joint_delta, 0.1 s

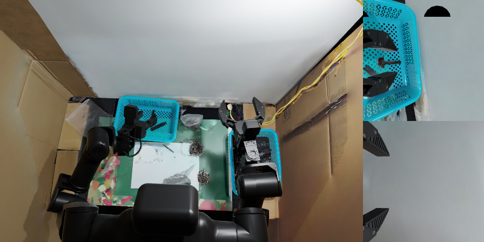R joints 6 -8 -12 -160 -17 72 4, 482 -242 278, 96 13 -24, 13 -99 1, 108. L joints -11 31 -13 -127 87 68 60, 465 124 81, 64 -17 -75, -21 -98 4, 49. Camera 80 -49 1229, 30 2 -95, 3 -100 -1

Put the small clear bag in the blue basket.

L580543559436491470440529
